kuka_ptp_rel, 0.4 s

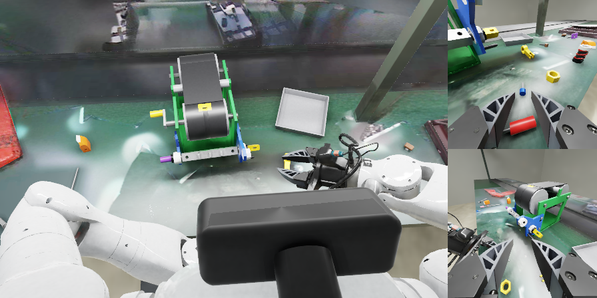R joints -57 -12 13 -111 52 -9 16, 361 -131 169, 44 78 -44, 87 -49 0, 35. L joints 41 -61 37 -97 -60 -22 49, 308 -35 16, 66 -55 -51, -64 -77 0, 40. Camera 11 48 872, 50 -3 -87, -5 -100 0

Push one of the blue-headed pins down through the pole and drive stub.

R: GRIP(35.5)
L: PTP_REL {A1 0.24, A2 -1.02, A3 -0.50, A4 1.66, A5 -0.79, A6 -0.04, A7 -0.85}
L: GRIP(40.4)
